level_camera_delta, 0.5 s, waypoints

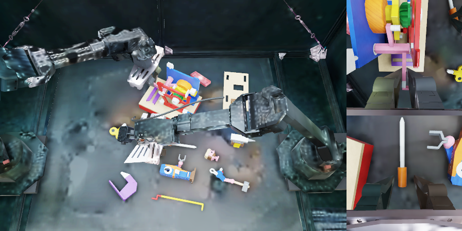R -21 943 377, 24 95 21, -14 25 -96, 35. L -62 851 551, 8 100 -2, -46 2 -89, 6. Camera 961, 1 89 45, 100 -1 0

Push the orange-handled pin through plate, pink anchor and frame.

R500501500500500500465 L500500500500500500497
